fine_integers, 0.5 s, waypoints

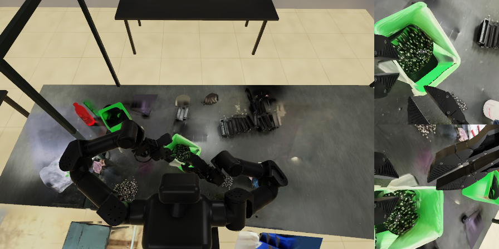R 272 -31 264, 43 56 -71, 81 -58 3, 30. L 310 48 287, 16 -43 -89, -94 -35 0, 21. Camera -81 -28 1338, 49 -1 -87, -1 -100 1
27226,-3114,26436,-23410,-12220,-9905,3016,30977,4848,28677,23134,-16078,5554,2141

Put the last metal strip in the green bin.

done
